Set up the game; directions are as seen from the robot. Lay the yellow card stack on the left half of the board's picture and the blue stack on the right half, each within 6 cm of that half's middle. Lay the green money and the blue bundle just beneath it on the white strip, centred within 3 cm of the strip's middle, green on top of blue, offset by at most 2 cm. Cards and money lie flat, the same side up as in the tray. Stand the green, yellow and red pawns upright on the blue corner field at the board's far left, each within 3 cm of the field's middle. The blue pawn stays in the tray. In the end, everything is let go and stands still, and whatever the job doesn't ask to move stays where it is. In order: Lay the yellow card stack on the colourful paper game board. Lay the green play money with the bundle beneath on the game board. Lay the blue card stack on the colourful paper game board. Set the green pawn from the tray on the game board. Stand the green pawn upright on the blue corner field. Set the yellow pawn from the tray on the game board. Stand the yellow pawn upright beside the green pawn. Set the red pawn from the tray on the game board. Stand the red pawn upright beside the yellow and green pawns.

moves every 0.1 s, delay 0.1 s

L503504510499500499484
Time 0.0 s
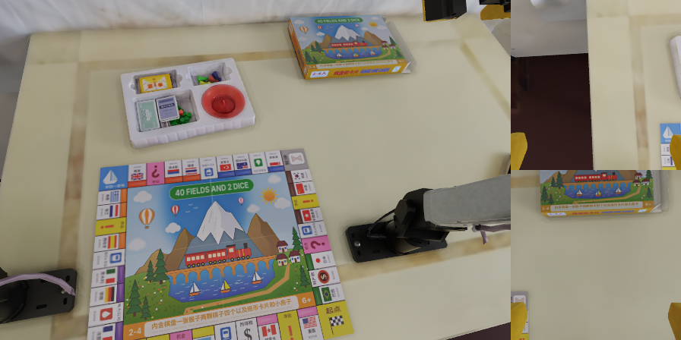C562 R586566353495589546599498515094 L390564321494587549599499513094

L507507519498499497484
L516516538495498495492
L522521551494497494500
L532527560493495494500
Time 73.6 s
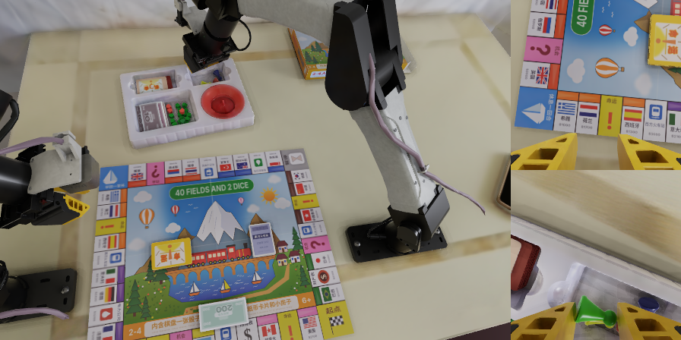C562 R479627379468592522576512564026 L443614288549586511525499403025

R498490502
R498490502
R498490502
R498490502
R498490502
R498491502
R498494502
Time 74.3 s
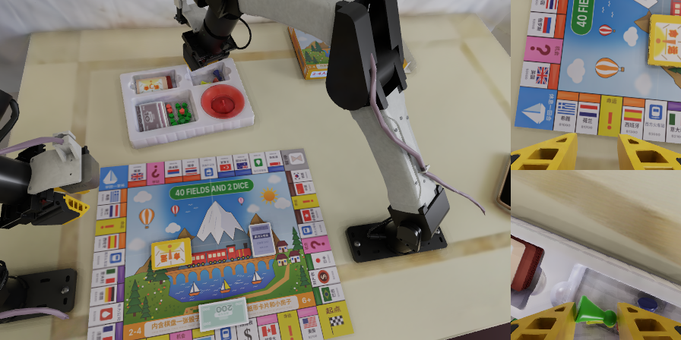C562 R478626379467591523576512564026 L443614288549586511525499403025

R499498501
hold
R501502499
R501502499
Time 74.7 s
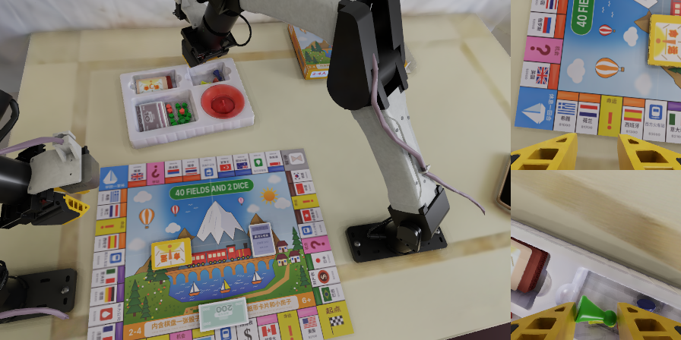C562 R478624380466591524576512564026 L443614288549586511525499403025

R501502499
R501502499
R501502499
R501502499
R501502499
R501502499
R499498493500496499500
R498494487501491498500
R496490473501482495500
R495489461501474492500
R491494449501465491500
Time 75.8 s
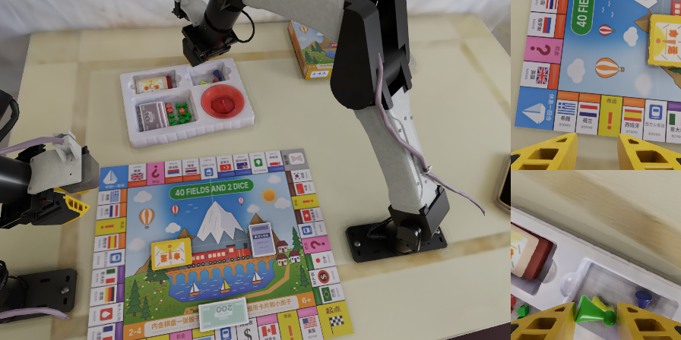C562 R479621377466592521570509570026 L443614288549586511525499403025

R488497442501459491500
R491502439501456491500
R495506439500455490500
R498508439499454491500
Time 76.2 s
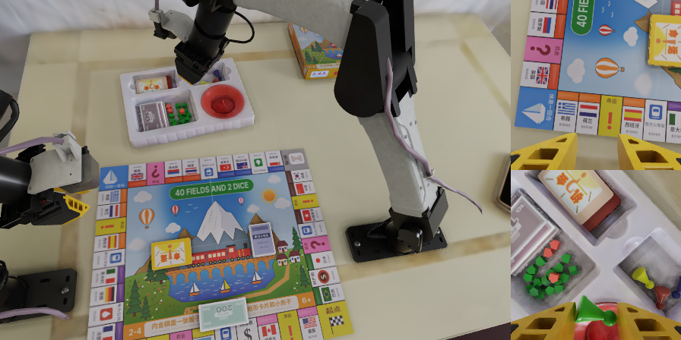C562 R477618360469595509539504592026 L443614288549586511525499403025

R499508440499454492500
R501507440498453493500
R503505440498453494500
R506505441497453496500
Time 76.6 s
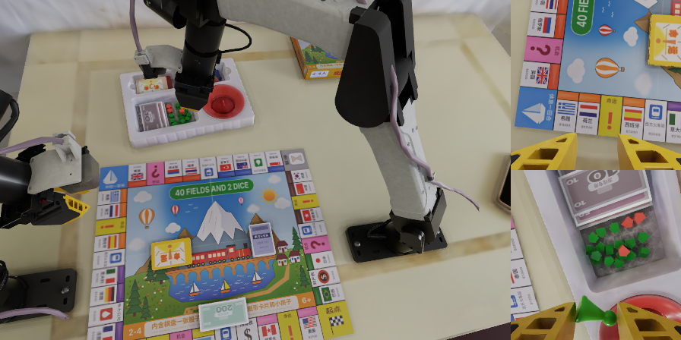C562 R478619343477597495495504600026 L443614288549586511525499403025

R508505441496453497500
R511505441495453497500
R513505442494453498500
R515506443493453499500
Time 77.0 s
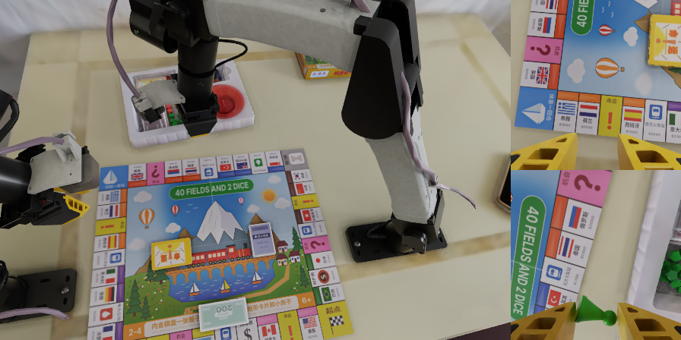C562 R481618326486598483451508587026 L443614288549586511525499403025

R517506443492453499500
R519508444491453499500
R520511444490454499500
R522518448489456499500
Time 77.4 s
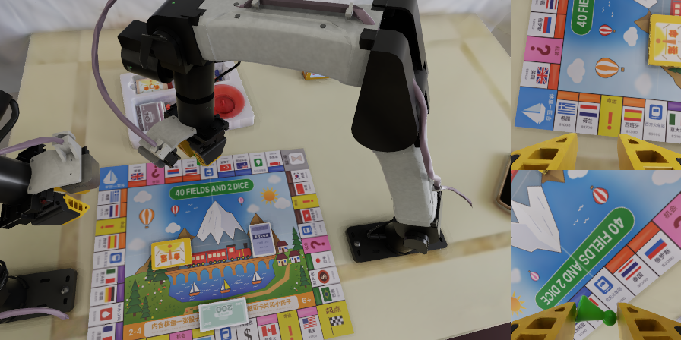C562 R485618311497597474421513560026 L443614288549586511525499403025

R523523451488458499500
R521528460489466499500
R517530468490472500500
R511531479493482500500
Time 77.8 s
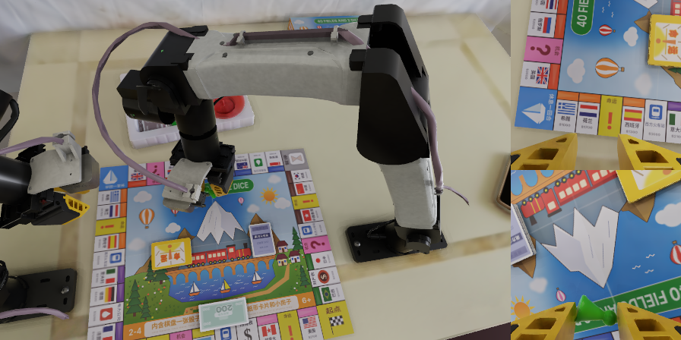C562 R492625296511593466403518518026 L443614288549586511525499403025

R507531487495490499500
R506527490497495498500
R507525490497497496500
R508523490497498495500
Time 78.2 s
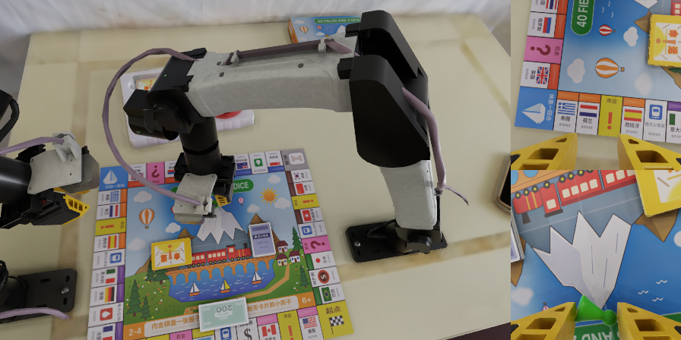C562 R492631294511593465401514507026 L443614288549586511525499403025

R507522491497498495500
R508520491497498494500
R508518491497498494500
R508518491497499494500
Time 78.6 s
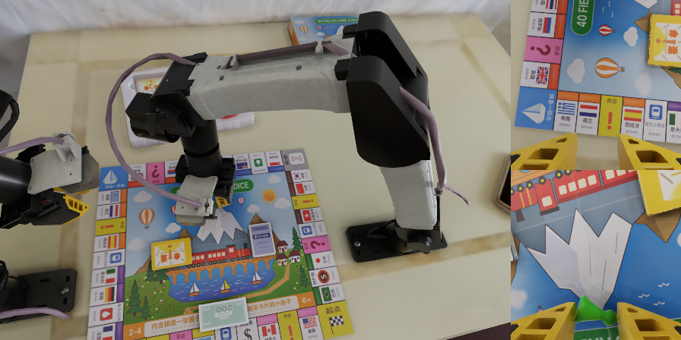C562 R492632294510593465401513507026 L443614288549586511525499403025

R508518491497499494500
R508518490497499494514
R508517491497499494513
R506516492497499494507
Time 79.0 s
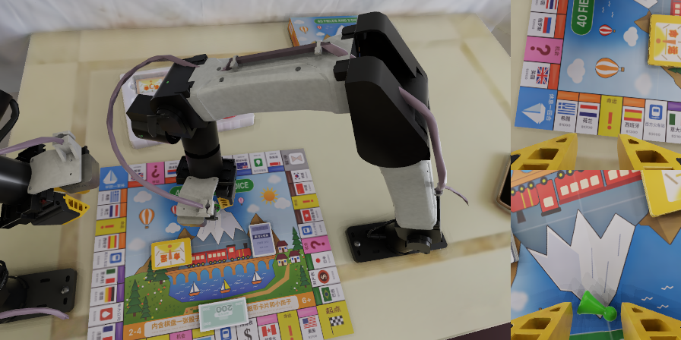C562 R492633294511593465401514506031 L443614288549586511525499403025

R505512495498499496500
R502506497
hold
hold
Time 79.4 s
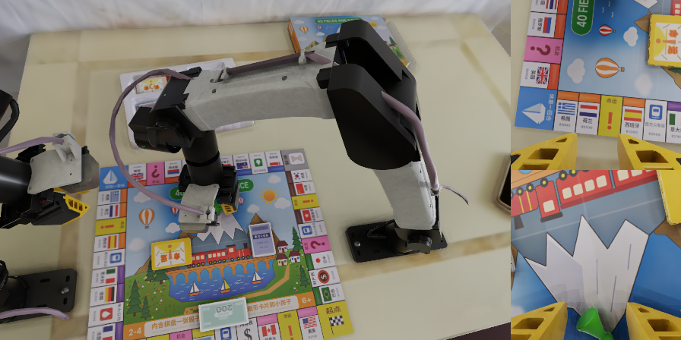C562 R494637292515592463402518505038 L443614288549586511525499403025

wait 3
R496483502501500505500
R492466503503500510500
R491453507504503514500
R490443511506505517500
R497448523506513513500
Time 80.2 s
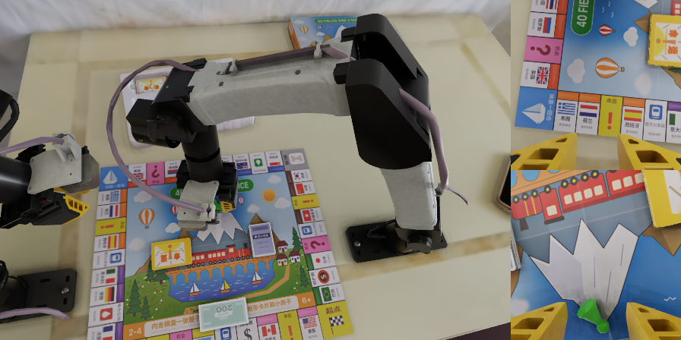C562 R492630292509593464401511505038 L443614288549586511525499403025

R504459533505520507500
R514464549505531503500
R521462557506538502500
R528458560506542502500
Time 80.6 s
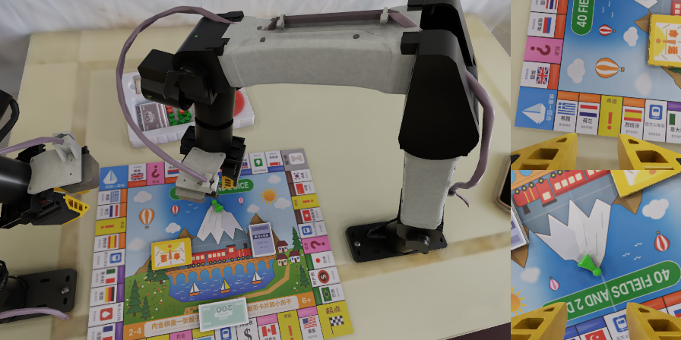C562 R493619302495595468403503524038 L443614288549586511525499403025

R532456560507544501500
R536459558506545500500
R539462556505546499500
R543463552505546500500
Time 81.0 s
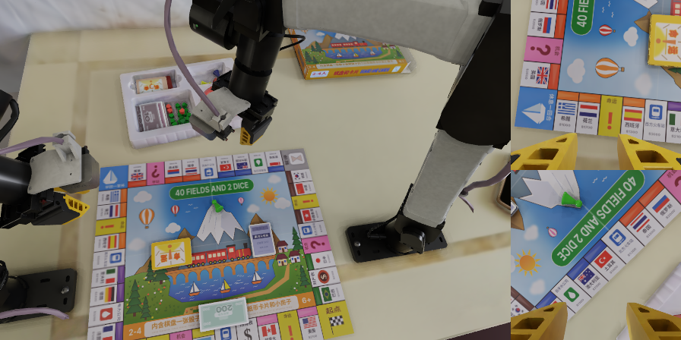C562 R502608322481596478423499563038 L443614288549586511525499403025

R546462549505546500500
R549461544505547501500
R551461542505547502500
R554462537504547502500
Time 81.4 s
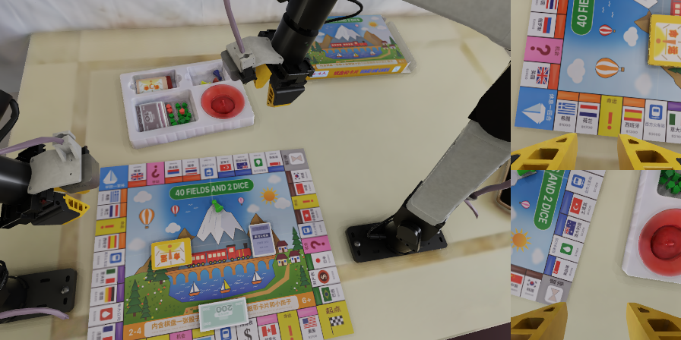C562 R516598337473596492459497591038 L443614288549586511525499403025

R557464533504547502500
R558465528504547502500
R560464525504547503500
R561465519504547504500
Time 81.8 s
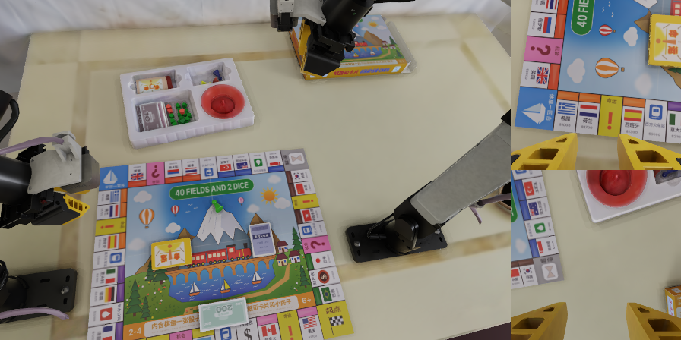C562 R532589348471595507505494600038 L443614288549586511525499403025

R561465516505547504500
R562465511505546505500
R563467507505546505500
R563468504505547505500
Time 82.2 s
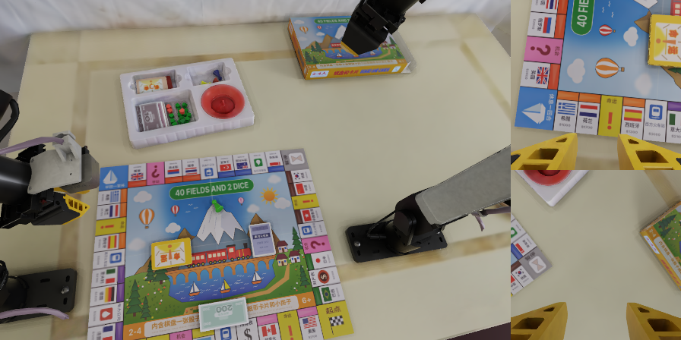C562 R551580354473594523549492587038 L443614288549586511525499403025

R562469501505547505500
R560469498506545505500 L510500505501504497500
R557468496507544505500 L519501511501507494500
R551469493507540505500 L540504516501514488500
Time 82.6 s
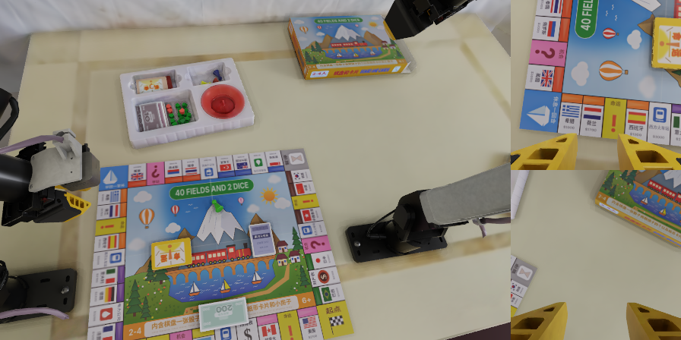C562 R569574355482592535583495556038 L444613290551585513524501403025

R547471492507537505500 L557506516500520483500
R537475493507530503500 L573510510499527478500
R528479494506523502500 L581512503497530475500
R518482496505515500500 L581515493496533474500
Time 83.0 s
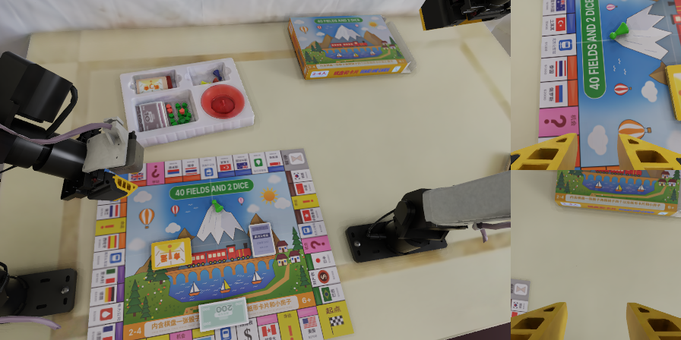C562 R581570353490591541596498526038 L463617300566575506504504400025

R513483496505510499500 L577518485495533475500
R510483497506507499500 L561521478495529479500
R510483497506506498500 L546523474495524483500
R509483497505506498500 L525521478496516489500
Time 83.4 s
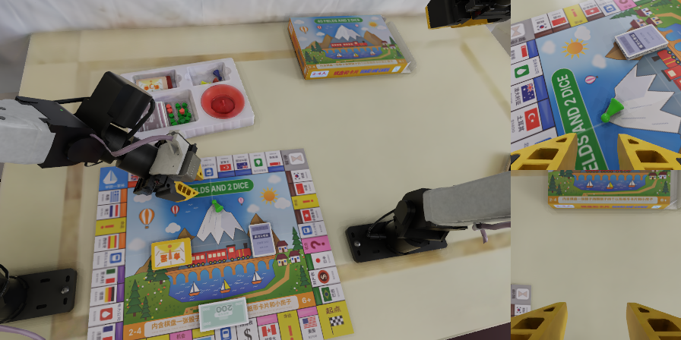C562 R583570353492591541598500520038 L488625299580557483475506403025

R509483497505505498500 L511520483496510494500
R507486497505504498500 L503513487497506497500
R505492497503503499500 L500509487497505498500
R502497499 L498506487497505499500
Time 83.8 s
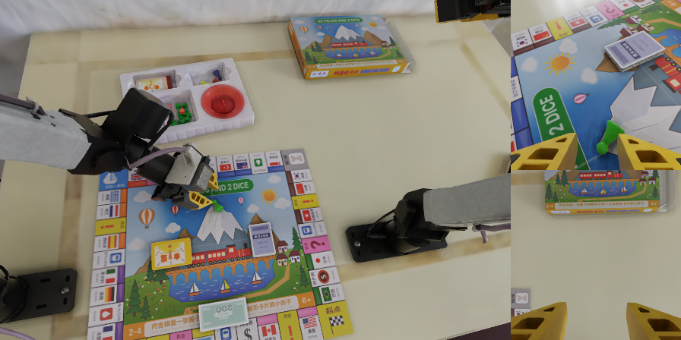C562 R584566352494589545599498516038 L493630298582551476468507405025

L498506487497504500500
L498507488497504500500
L497507488497504500500
L497506489497503500500
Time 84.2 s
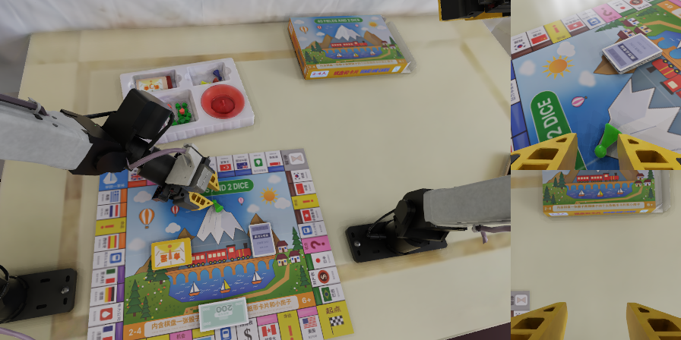C562 R585566352495589546599498515038 L493630297583550474467507406025

L497505491
L498503494
L499502498
hold
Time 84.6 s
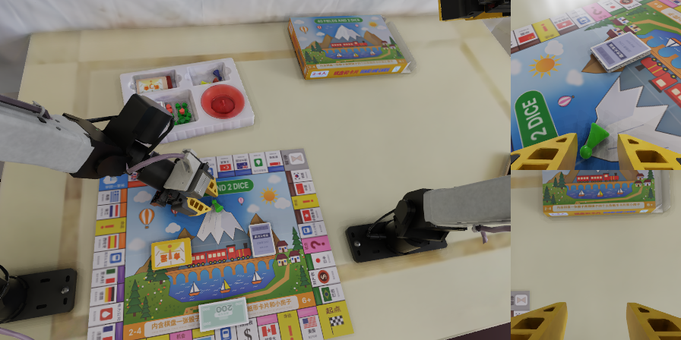C562 R585566352495589546599498515038 L493631295582550471465505407025

hold
hold
hold
hold
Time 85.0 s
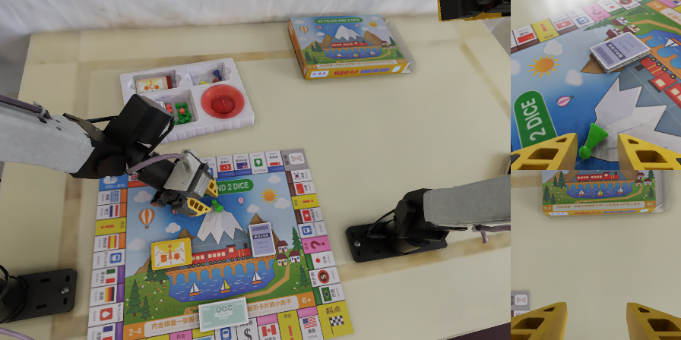C562 R585566352495589546599498515038 L493631294582549471464505407025

hold
L500499501501504501500
L501498502501508501500
L505492509504516499500
L509485516507522495500
L511485519510529491500
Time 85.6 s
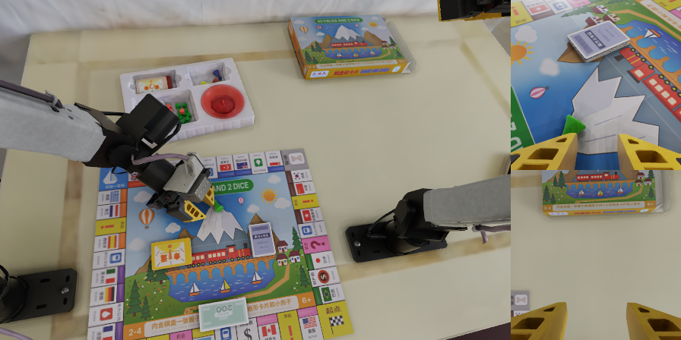C562 R585566352495589546599498515038 L491633291573553458455492411025

L511489522512534489500
L511495522514533486500
L511500522516531484500
L507502519515524486500
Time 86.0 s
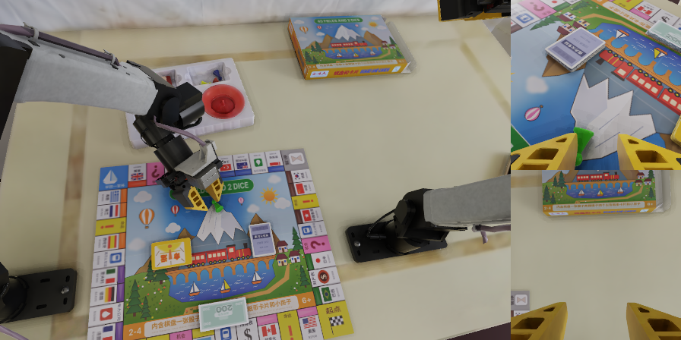C562 R585566352495589546599498515038 L492631293557551435430489429025

L505504516514518489500
L502503512511512493500
L500501510508507496500
L499500508505504498500
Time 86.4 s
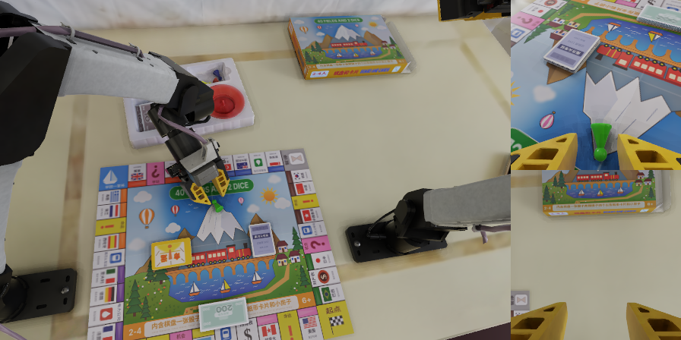C562 R585566352495589546599498515038 L494632296551551431419501441025

L500501508504503498500
L500501506503503499500
L499501504502502499500
L499500502
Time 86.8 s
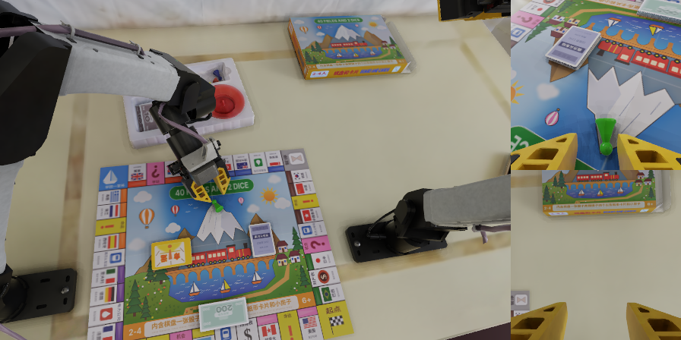C562 R585566352495589546599498515038 L494632298550553432418504443025

hold
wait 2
L500503498499500500500
L501506496
L501508494498499501500
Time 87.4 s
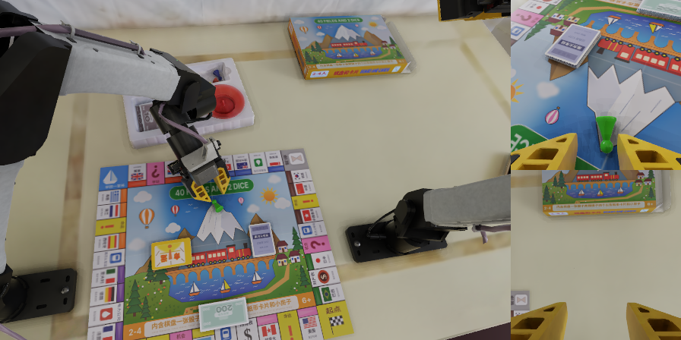C562 R585566352495589546599498515038 L494632298550554432418504443025

L500510493497498502500
L498508492495498503500
L498509491494498504500
L498510491494498504500
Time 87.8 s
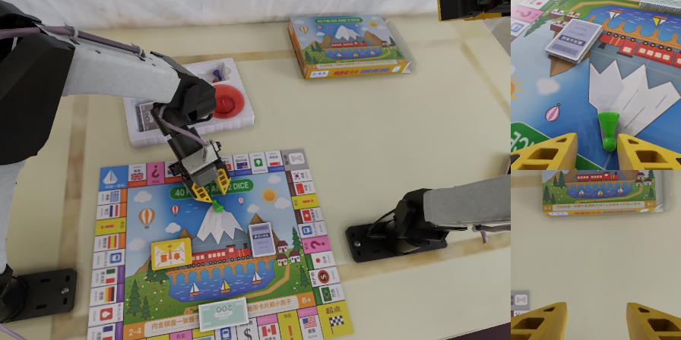C562 R585566352495589546599498515038 L494634298550554432418505443025

L498509491494498504500
L498507492494498504500
L499505492495498503500
L499504493495498503500
